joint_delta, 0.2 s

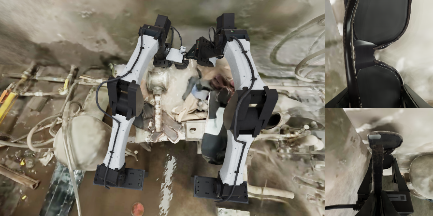R joints 6 133 125 -57 -42 102, 522 -41 164, 25 70 -67, -95 5 -30, 6. L joints -14 147 145 -71 6 80, 541 62 90, 27 -16 -95, -96 6 -28, 50. Camera 44 -1 745, 36 8 -93, 10 -99 -4

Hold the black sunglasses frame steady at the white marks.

R504482464538519507494 L497497492502493494459
